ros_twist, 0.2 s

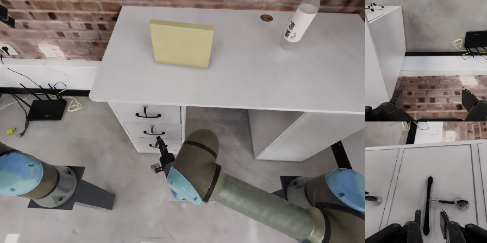R 283 127 -361, 87 43 -22, 20 9 97, 31. L 373 540 228, 48 1 -87, -2 100 1, 88. Camera -112 -15 560, 49 2 -87, 5 -100 0

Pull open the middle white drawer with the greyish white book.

right_twist: {linear: {x: 0.079, y: 0.039, z: -0.025}, angular: {x: 0.00, y: 0.00, z: 0.00}}
right_gripper: {position: 0.024}
left_twist: {linear: {x: 0.000, y: 0.000, z: 0.000}, angular: {x: 0.00, y: 0.00, z: 0.00}}
left_gripper: {position: 0.088}
